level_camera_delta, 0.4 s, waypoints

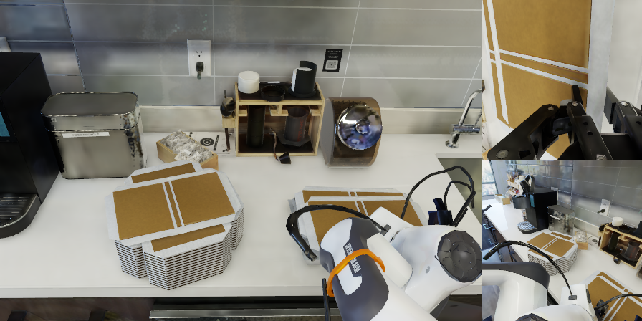R 294 692 572, -3 76 65, 3 65 -76, 26. Camera 777, 1 62 79, 100 -2 0

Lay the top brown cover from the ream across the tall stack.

R475448506499499500474
